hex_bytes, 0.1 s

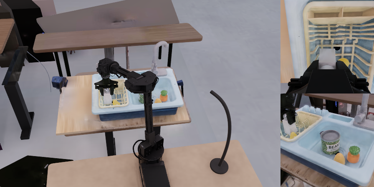R -144 849 956, 0 100 3, 99 0 12, 29. Camera 927, 0 67 74, 100 0 0

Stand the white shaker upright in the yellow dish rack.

801805820800800800FFF
